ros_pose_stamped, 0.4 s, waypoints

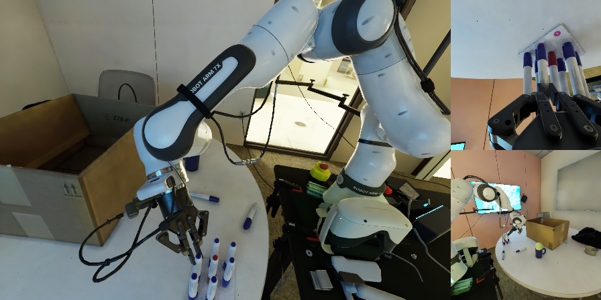R 484 307 109, -53 48 -70, -68 -74 1, 17. Camera 445 532 553, 4 -85 -53, -98 -13 14
pose: {position: {x: 0.4844, y: 0.3072, z: 0.1093}, orientation: {x: -0.858, y: 0.337, z: 0.362, w: 0.137}}
gripper: {position: 0.0166}

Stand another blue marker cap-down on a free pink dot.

pose: {position: {x: 0.4862, y: 0.3044, z: 0.1132}, orientation: {x: -0.859, y: 0.338, z: 0.361, w: 0.136}}
gripper: {position: 0.0416}
